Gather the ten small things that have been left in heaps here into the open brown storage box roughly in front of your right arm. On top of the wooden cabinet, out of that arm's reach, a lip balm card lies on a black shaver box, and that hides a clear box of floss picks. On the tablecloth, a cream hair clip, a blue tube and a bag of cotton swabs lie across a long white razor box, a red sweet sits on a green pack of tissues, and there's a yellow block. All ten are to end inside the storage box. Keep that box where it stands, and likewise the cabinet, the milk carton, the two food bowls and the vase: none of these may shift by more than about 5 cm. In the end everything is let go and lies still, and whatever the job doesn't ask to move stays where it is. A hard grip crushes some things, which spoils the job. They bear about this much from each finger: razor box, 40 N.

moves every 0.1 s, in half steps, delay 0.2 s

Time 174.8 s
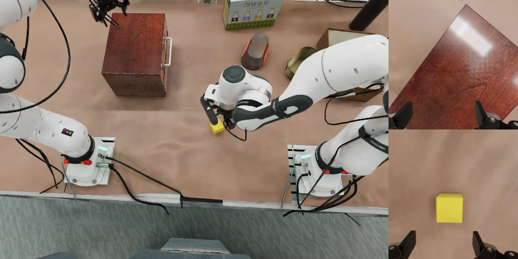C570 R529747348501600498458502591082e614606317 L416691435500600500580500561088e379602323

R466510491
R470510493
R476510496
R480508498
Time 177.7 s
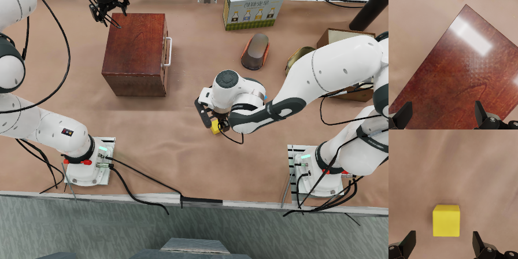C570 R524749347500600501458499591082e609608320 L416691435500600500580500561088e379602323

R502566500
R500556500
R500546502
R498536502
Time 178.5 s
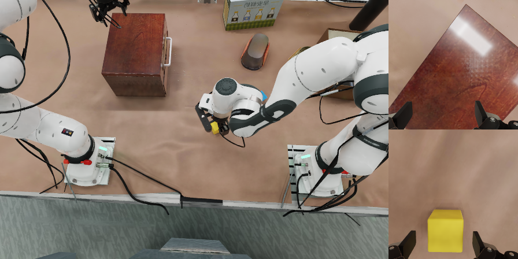C570 R525761347500600500458500591082e603612325 L416691435500600500580500561088e379602323

R498526500
R498522500
R498518500
R496514500
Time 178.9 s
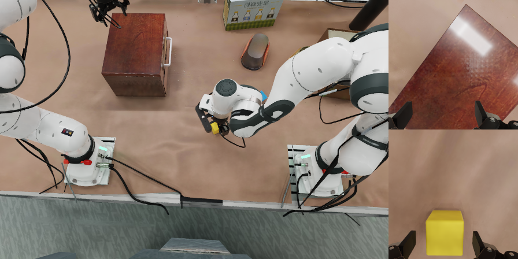C570 R525763347500600500458500591082e602612325 L416691435500600500580500561088e379602323

R496512500
R496510500
R496506498
R496504500
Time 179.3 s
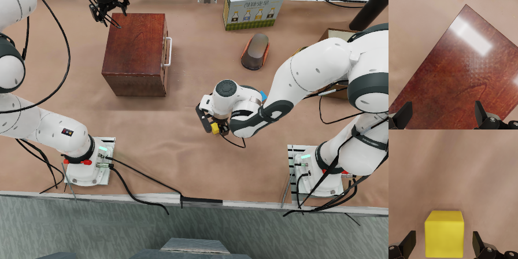C570 R525764347500600500458500591082e601613326 L416691435500600500580500561088e379602323

hold
hold
hold
hold
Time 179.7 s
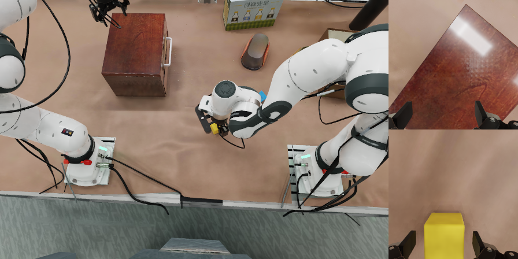C570 R524765347500600500458500591082e601613326 L416691435500600500580500561088e379602323

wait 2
R502498498500498500460
R502498498500498500460
R502498498500498500460
R502498498500498500460
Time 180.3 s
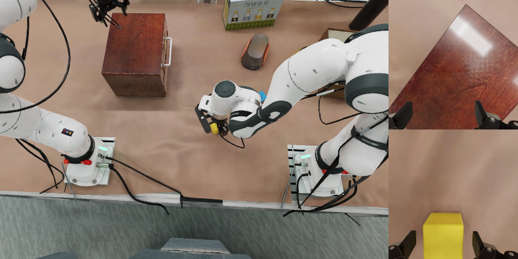C570 R524765347500600500458500591066e600613326 L416691435500600500580500561088e379602323

R502500498500498500460
R502500498500500500460
R502500498500500500460
hold
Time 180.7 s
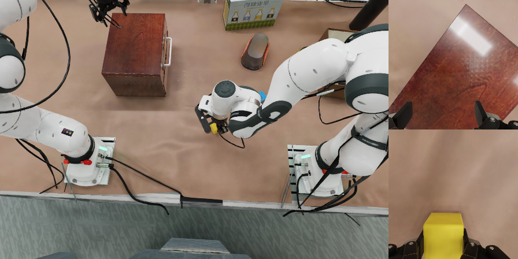C570 R524765347500600500458500591051e601613325 L416691435500600500580500561088e379602323

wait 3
R504468500
R508434502500504500490
R530396511500508500490
R556364523498512498490
R591358534498514500490
R619364544498514500490
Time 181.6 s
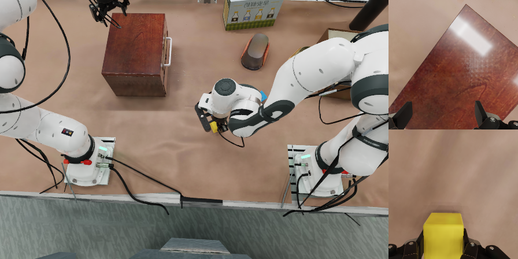C570 R525757349500600501460500592051e607610322 L416691435500600500580500561088e379602323

R601406528498510502490
R596432524498508502490
R586448518498506502490
R588452522496508500490
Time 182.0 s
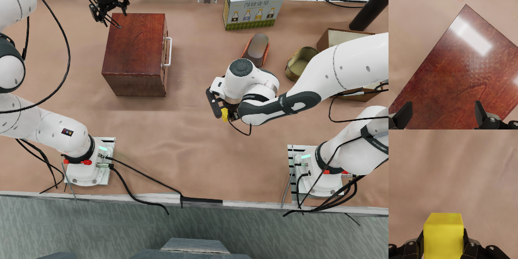C570 R538741355500600502466499594051e622603314 L416691435500600500580500561088e379602323

R570458519496506502490
R572456523496508502490
R576454523496508504490
R586452526496508502490
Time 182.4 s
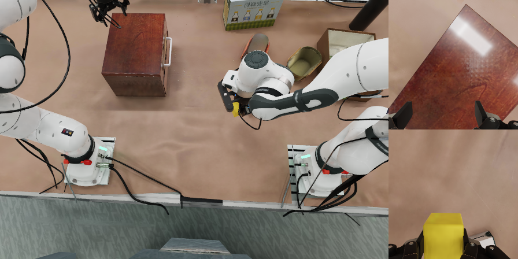C570 R548737359501600502469499595051e630602309 L416691435500600500580500561088e379602323

R572458519496506504490
R574458521496506504490
R578460521496506504490
R586460524496508504490
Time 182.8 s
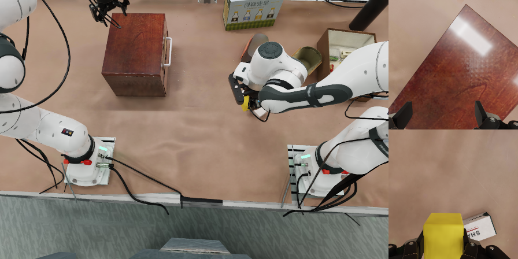C570 R559733364502600502473499596051e637601305 L416691435500600500580500561088e379602323

R572464521498506504490
R574464523498506504490
R580464523498506504490
R591462528498506502490
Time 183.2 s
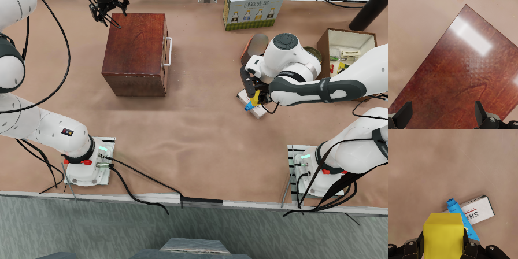C570 R569730369501600501477500597051e644601300 L416691435500600500580500561088e379602323

R574466525
R578466527500504502490
R580468527502506502490
R591468530502506502490
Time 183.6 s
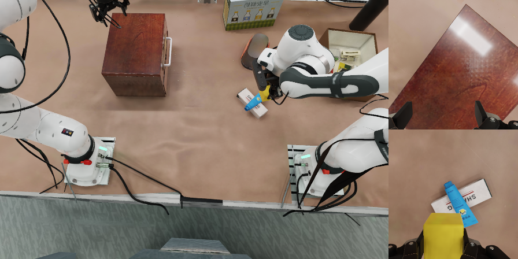C570 R579727373501600500480501598051e648602296 L416691435500600500580500561088e379602323

R576470523
R578470525500504502490
R582468525500504502490
R591468530500506502490
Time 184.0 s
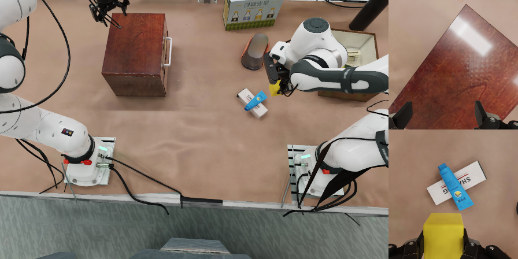C570 R590725378501600500484500599051e652603292 L416691435500600500580500561088e379602323

R574472523
R576472525500504502490
R578472525500504502490
R589472530500506502490
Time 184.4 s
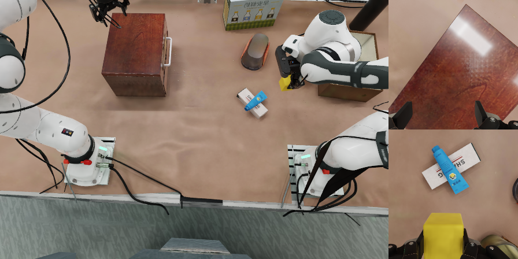C570 R601722383501600500488500599051e654604289 L416691435500600500580500561088e379602323

R572472525
R574470527500504502490
R579468531500504502490
R589466534500506502490
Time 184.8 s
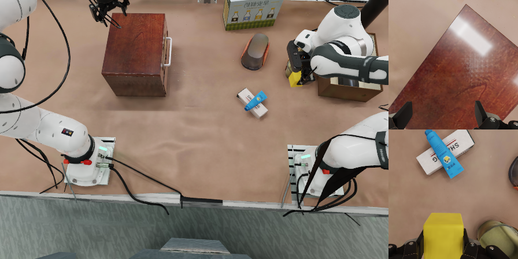C570 R612721387501600500492500600051e654605288 L416691435500600500580500561088e379602323

R573470529
R575472531500504502490
R579474533500504500490
R589474536500506500490
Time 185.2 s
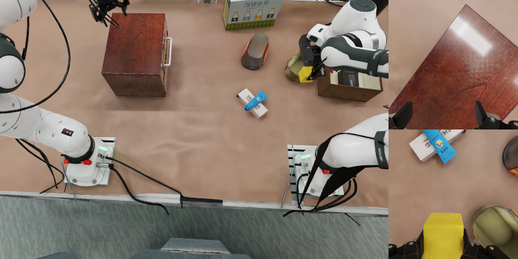C570 R623719392500600500495500600051e655605287 L416691435500600500580500561088e379602323

R575478531
R577482533498504500490
R581486537496504498490
R591488542496506498490
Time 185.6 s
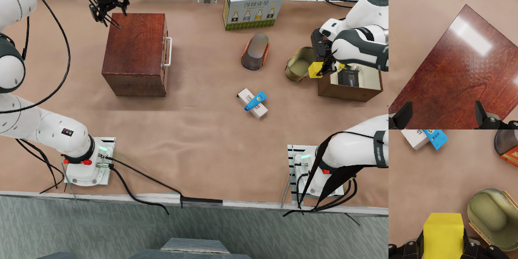C570 R633717396499600502499498600051e655605287 L416691435500600500580500561088e379602323

R577490537494504498490
R581496539494504498490
R585498542494506498490
R595500546496506496490
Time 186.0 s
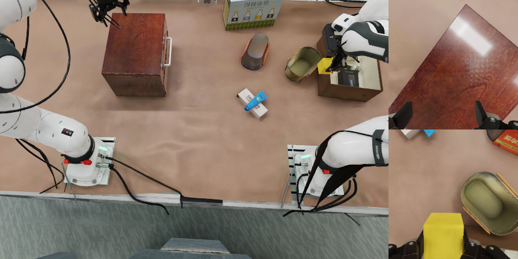C570 R644717401499600502502498600051e654604289 L416691435500600500580500561088e379602323

R581500541496504496490
R581506543498504498490
R583512545498504498490
R591516548500506498490
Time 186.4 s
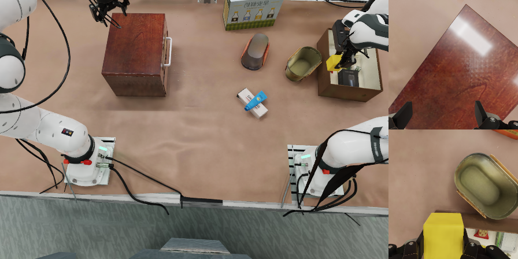C570 R654717405499600500506500600051e653603295 L416691435500600500580500561088e379602323

R577514543
R573526543498506500490
R567540543498506502490
R569552545498508502490
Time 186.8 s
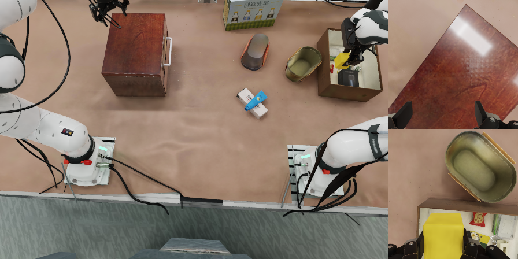C570 R666720409501600501509499600051e652602302 L416691435500600500580500561088e379602323

R557542537498506502490
R543556531498506500490
R527568528
R520582524500504502490
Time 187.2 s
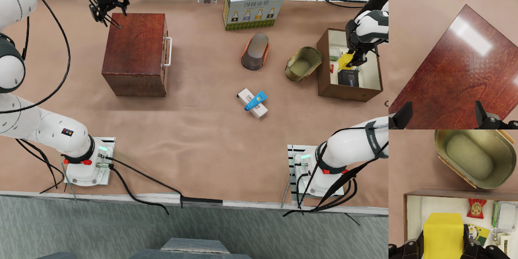C570 R674728413501600500512500599051e649602312 L416691435500600500580500561088e379602323

R516568520
R512574514
R508580512
R504584510
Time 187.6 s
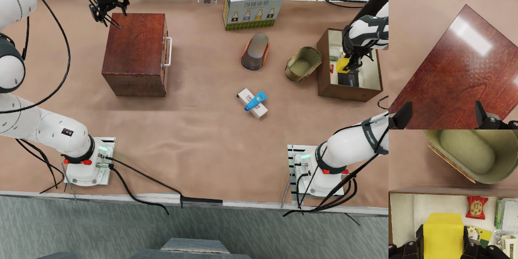C570 R676739415501600499514501599051e646604323 L416691435500600500580500561088e379602323

R504572508
R502568508
R500558510
R498550512
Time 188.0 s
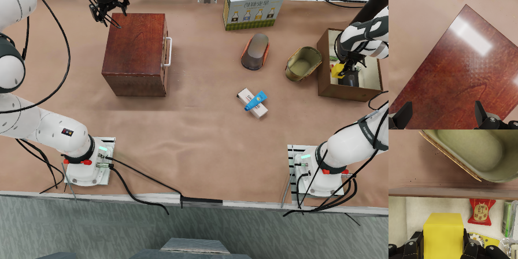C570 R676750414501600499514501599051e642606333 L416691435500600500580500561088e379602323

R502542510
R504534510
R508528510
R508522512
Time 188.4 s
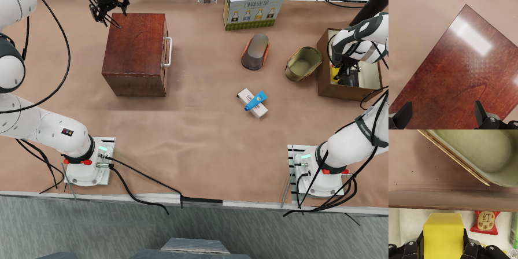C570 R675757415501600498514501599051e639609340 L416691435500600500580500561088e379602323

R508520512
R508518512
R508518512
R508516514
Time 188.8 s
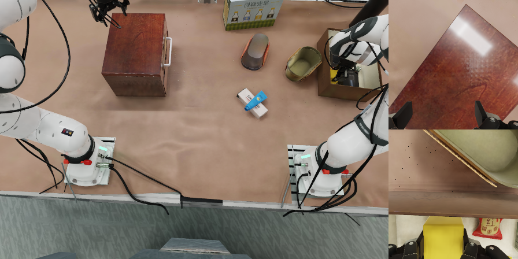C570 R675761414501600498514501599051e638610343 L416691435500600500580500561088e379602323

R508512514
R508506514
R508502516
R506500516
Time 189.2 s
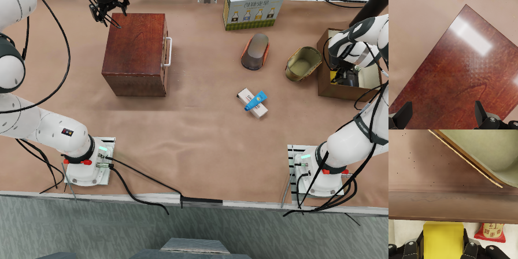C570 R675762414501600498514502599051e638611344 L416691435500600500580500561088e379602323

R506500516
R506500512
R506502508
R502502504
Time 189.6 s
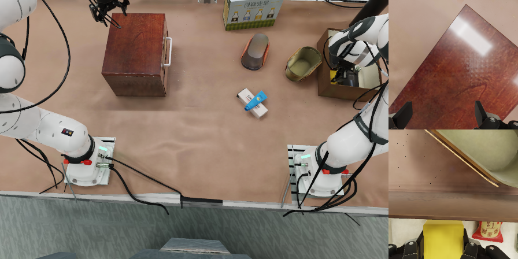C570 R676762415500600500514500599051e638611345 L416691435500600500580500561088e379602323

hold
hold
hold
hold
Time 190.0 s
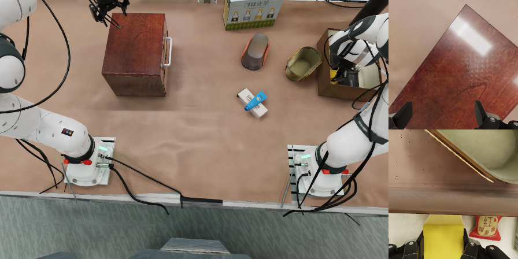C570 R676763416500600500514500599051e638612346 L416691435500600500580500561088e379602323

hold
R500498498500502500514
R500498498500502500514
R500498498500502500514
R500498498500502500510
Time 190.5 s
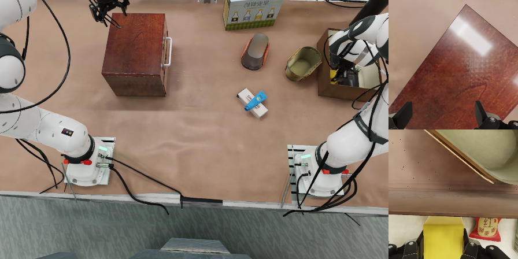C570 R676763416500600500514500599060e638612346 L416691435500600500580500561088e379602323

hold
hold
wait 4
R496498498
R496468498500498500500
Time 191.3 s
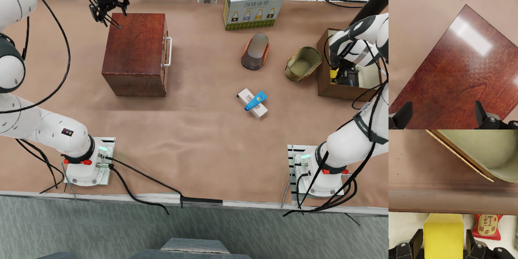C570 R677763416500600500515500599065e638612346 L416691435500600500580500561088e379602323

R496436498500496500500
R488392496500486502500
R478356492500480504500
R454342481502476504500
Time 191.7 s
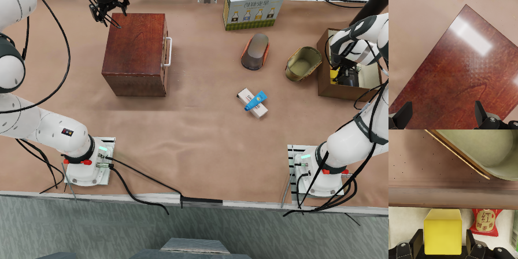C570 R677758416502600499513501599065e640609340 L416691435500600500580500561088e379602323

R433342467502474506500
R403364452502472506493
R383388440502472504493
R383422440502474502493
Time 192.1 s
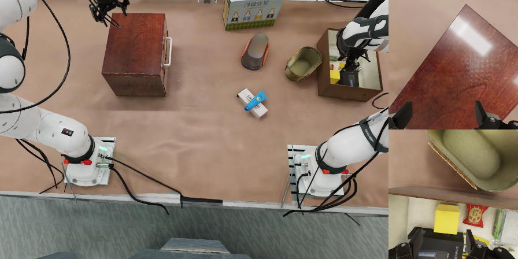C570 R671736415501600499501501600065e645604322 L416691435500600500580500561088e379602323

R391446442502476500500
R405464446502478498500
R437478457500484496500
R439482461500484496500
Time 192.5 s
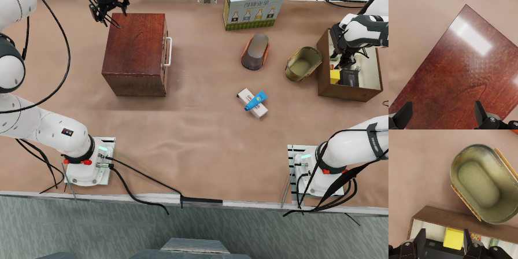C570 R652725408498600500489500599058e651602304 L416691435500600500580500561088e379602323

R435484461500484494500
R425482457502482494500
R439484463502486494500
R437486461502486496500
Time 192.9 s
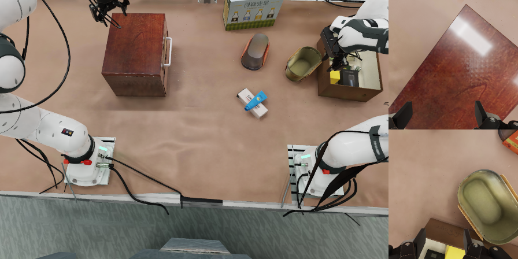C570 R642724404498600499482500598058e652602299 L416691435500600500580500561088e379602323

R435488459502484496500
R425488455502482496500
R441490461502486496500
R437490461502486496500
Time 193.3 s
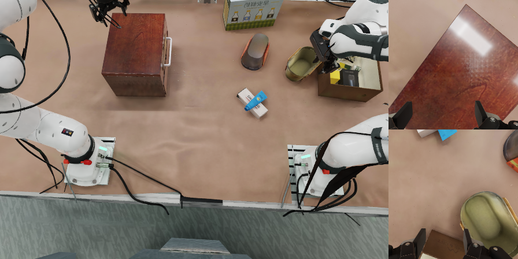C570 R632723400498600499475500597058e653603295 L416691435500600500580500561088e379602323

R433492461502486496500
R421492457500484498500
R435494463500486498500
R431496461500486500500
